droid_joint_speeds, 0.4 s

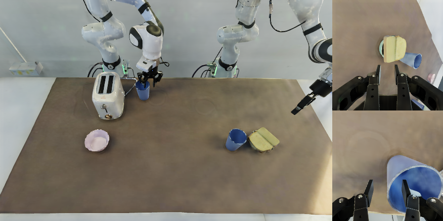R joints 15 -16 29 -146 3 128 28, 307 -126 93, 3 -12 -99, 25 -96 12, 48. L joints 7 3 20 -120 -46 116 19, 549 567 184, 36 -53 -77, 43 -63 64, 30. Camera 1047 -36 891, -58 1 -82, 0 100 1

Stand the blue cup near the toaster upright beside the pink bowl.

[0.00, 0.00, 0.00, 0.00, 0.00, 0.00, 0.00, 0.45, 0.00, 0.00, 0.00, 0.00, 0.00, 0.00, 0.00, 0.65]
